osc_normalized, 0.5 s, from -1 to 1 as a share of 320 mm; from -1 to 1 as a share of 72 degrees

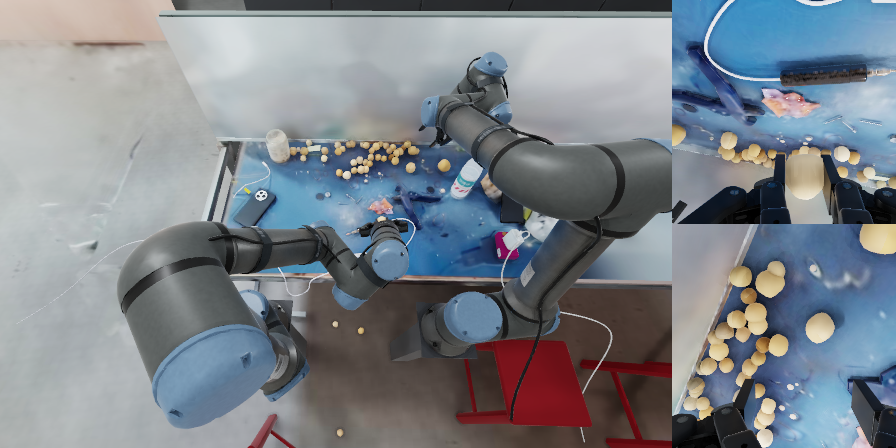R 623 -256 185, 11 29 -95, -84 -48 -24, 67. L 287 -82 167, 69 -7 -72, -6 99 -16, 26. Camera -142 42 952, 47 2 -88, 2 -100 -1

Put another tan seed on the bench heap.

[0.000, 0.000, 0.000, 0.000, 0.000, 0.000, -0.51, 0.099, 0.098, 0.128, -0.043, -0.048, 0.077, 1.00]
